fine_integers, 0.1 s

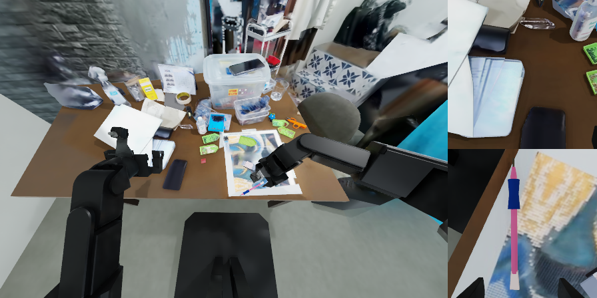R 381 -126 68, -15 29 -95, 88 47 0, 48. L 420 281 202, 77 1 -64, 0 -100 -1, 99. Base. Camera 219 23 591, 50 0 -87, 2 -100 0
38075,-12573,6760,-14603,-24472,-2444,4823,42050,28051,20238,-28417,-11,-13247,9916,0,0,0

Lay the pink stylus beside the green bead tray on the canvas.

37716,-12332,6908,-14463,-24490,-2503,4755,42050,28050,20235,-28407,-32,-13262,9916,0,0,5
